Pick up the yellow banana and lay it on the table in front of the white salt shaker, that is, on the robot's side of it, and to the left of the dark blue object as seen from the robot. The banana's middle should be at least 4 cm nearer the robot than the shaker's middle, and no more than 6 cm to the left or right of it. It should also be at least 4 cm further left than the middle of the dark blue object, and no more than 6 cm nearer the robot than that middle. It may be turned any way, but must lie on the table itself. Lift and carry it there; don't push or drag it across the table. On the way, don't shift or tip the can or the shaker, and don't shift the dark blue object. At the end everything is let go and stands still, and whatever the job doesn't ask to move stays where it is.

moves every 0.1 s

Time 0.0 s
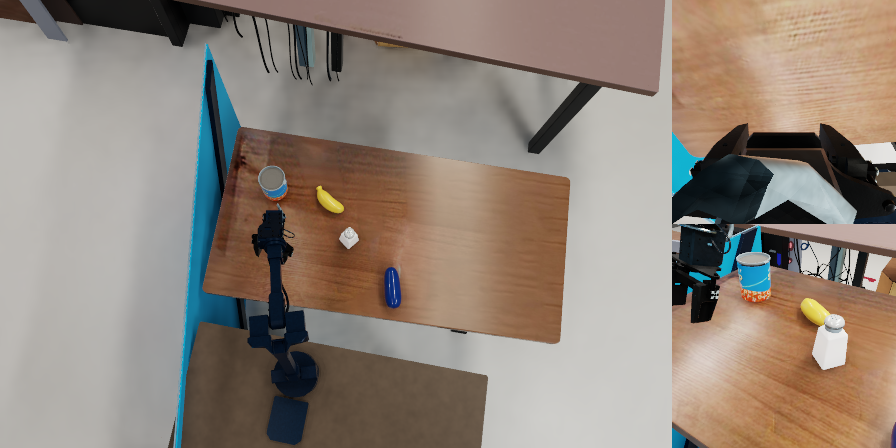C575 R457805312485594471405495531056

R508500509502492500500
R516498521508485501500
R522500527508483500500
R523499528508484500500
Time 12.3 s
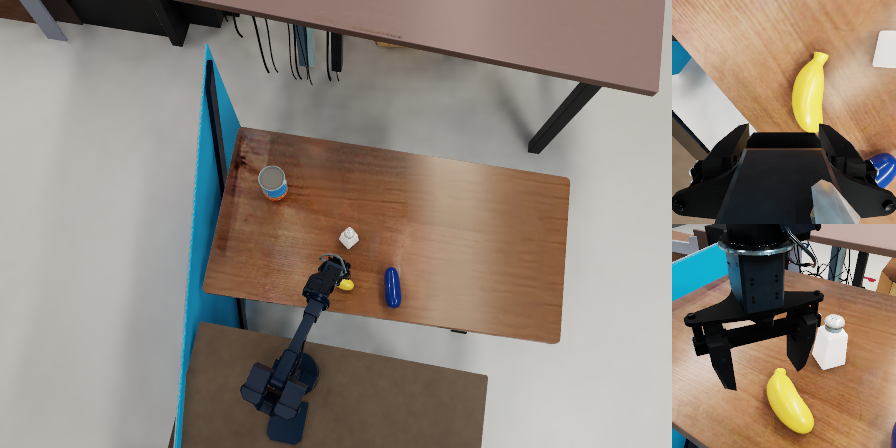C575 R495801294499600499430499428055

R500498500
hold
hold
hold
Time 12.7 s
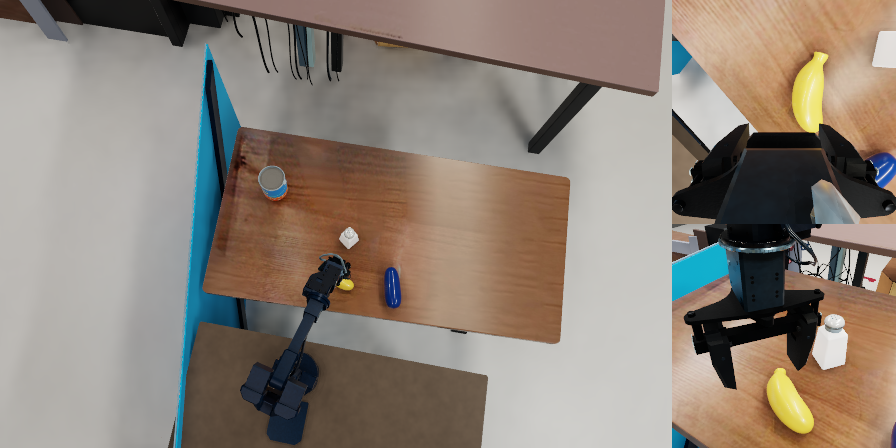C575 R495801294499600499430499428055

hold
hold
hold
hold
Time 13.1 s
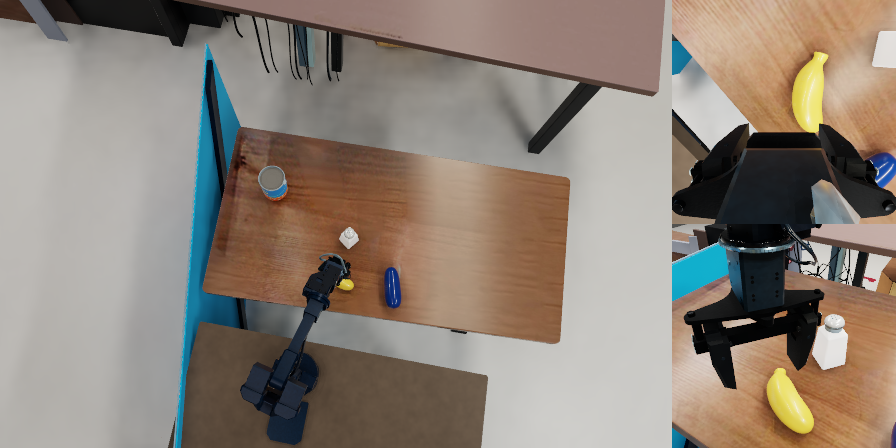C575 R495800294499600498430498428055

hold
hold
hold
hold
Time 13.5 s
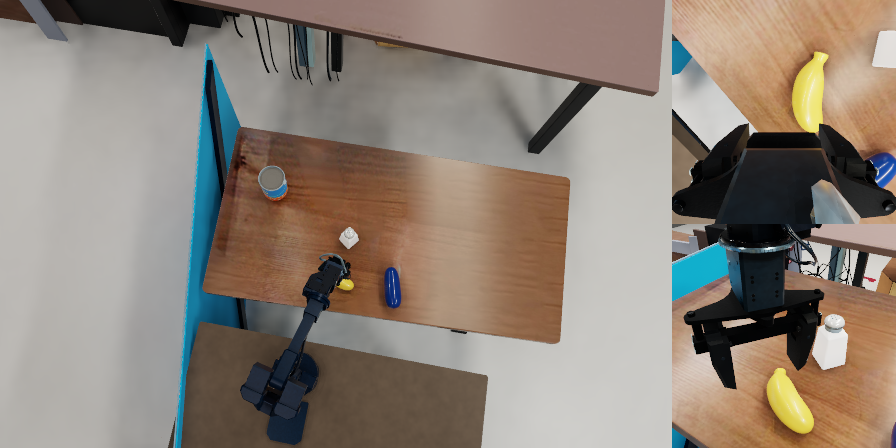C575 R495800294499600498430498428055

hold
hold
hold
hold
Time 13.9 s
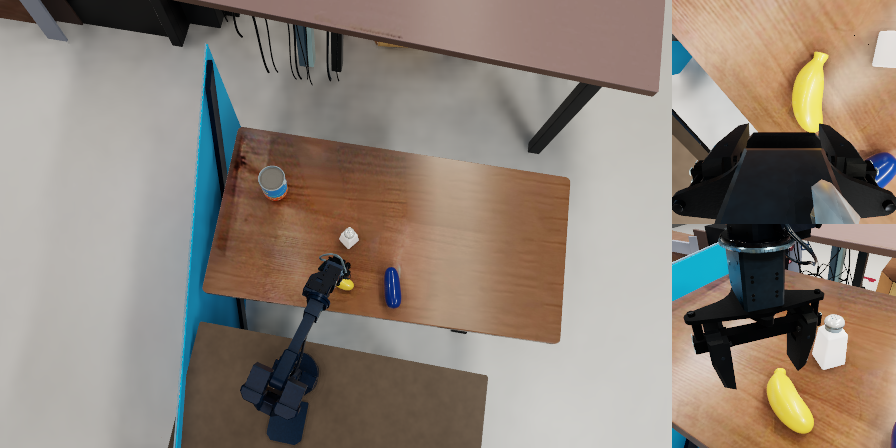C575 R495800294499600498430498428055

done
